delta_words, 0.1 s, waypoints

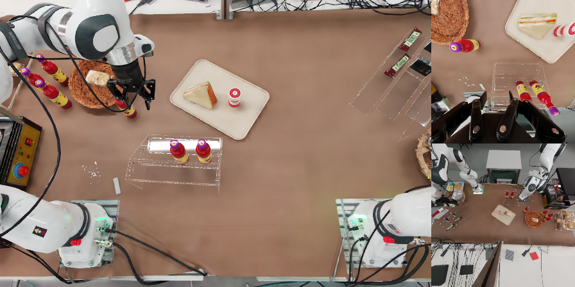R -265 728 382, 0 94 -34, 100 0 -2, 58. Camera 1008, -3 94 33, 100 3 0

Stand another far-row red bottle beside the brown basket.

R right 26 up 13 near 24 tipaway 0 open 1
